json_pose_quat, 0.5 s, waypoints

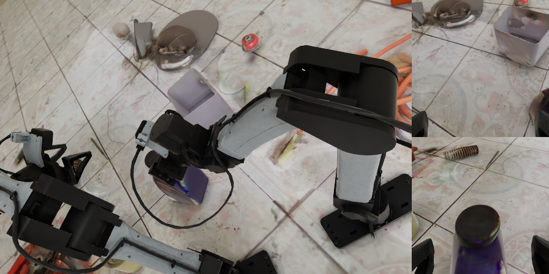R 278 166 195, 64 68 -37, 73 -69 0, 79. L 352 337 295, 68 -51 -53, -68 -70 -20, 84. Camera -225 -83 708, 67 18 -72, -29 -83 -48
{"right": {"position": [0.278, 0.166, 0.195], "rotation": [0.223, -0.759, -0.328, -0.517], "gripper": 0.079}, "left": {"position": [0.352, 0.337, 0.295], "rotation": [0.098, 0.790, -0.373, 0.476], "gripper": 0.084}}

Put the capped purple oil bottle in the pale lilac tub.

{"right": {"position": [0.284, 0.174, 0.196], "rotation": [0.224, -0.756, -0.323, -0.524], "gripper": 0.078}, "left": {"position": [0.351, 0.335, 0.296], "rotation": [0.095, 0.789, -0.377, 0.475]}}
